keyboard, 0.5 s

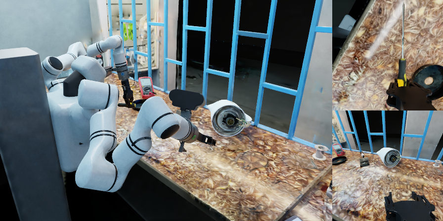R 119 418 745, 39 57 72, 88 0 -47, 62. L -188 501 1275, 18 98 -4, 23 -1 97, 28. Camera 559, 0 39 92, 100 0 0

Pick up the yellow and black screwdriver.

L> a49 r1 w51 e21 x28
